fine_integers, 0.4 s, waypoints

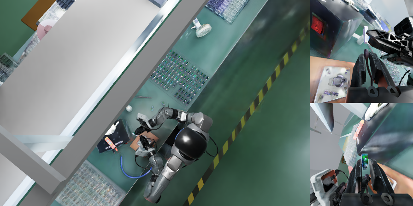R 269 129 147, 37 87 -32, 34 -45 -83, 12. L 228 129 127, 89 -35 -28, -9 -77 64, 8. Camera 164 82 1460, 9 -12 -99, -80 -60 0
26939,12900,14686,-19430,-1112,-6142,1227,22828,12949,12670,20816,3737,13475,781

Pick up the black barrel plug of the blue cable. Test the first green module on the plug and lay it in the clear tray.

26254,12511,14195,-19440,-1154,-6110,0,22825,12941,12665,20806,3750,13468,0
